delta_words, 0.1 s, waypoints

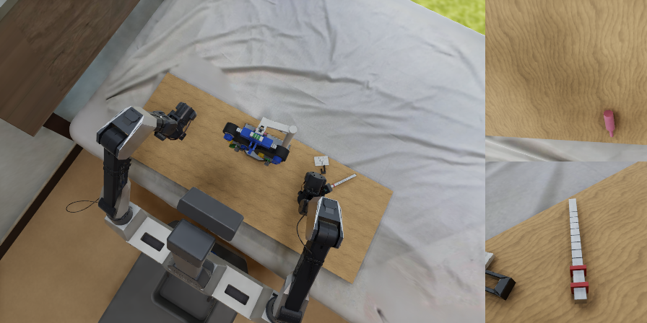R 336 1168 158, 55 77 33, 42 8 -90, 31. L -311 1070 408, -42 79 44, -58 14 -80, 30. Camera 1229, 0 97 23, 100 0 0

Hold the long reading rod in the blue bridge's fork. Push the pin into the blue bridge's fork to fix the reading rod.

R right 5 down 20 near 8 tipnear 3 tipright 6 close 1 L left 45 down 46 away 9 tipnear 2 ccw 7 tipleft 7 close 1
